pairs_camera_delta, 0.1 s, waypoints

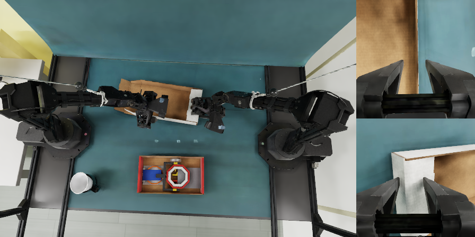R 84 -20 1010, -51 29 81, -86 -27 -44, 32. L -94 -15 1008, 40 27 87, -17 96 -22, 32. Camera 1026, 0 -24 -97

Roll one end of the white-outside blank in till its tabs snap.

R: position x=+2 y=+2 z=+1 rotation rx=-0.2 ry=+0.2 rz=+0.1 grip=-3 | L: position x=-7 y=+4 z=+13 rotation rx=-0.4 ry=-1.8 rz=+0.7
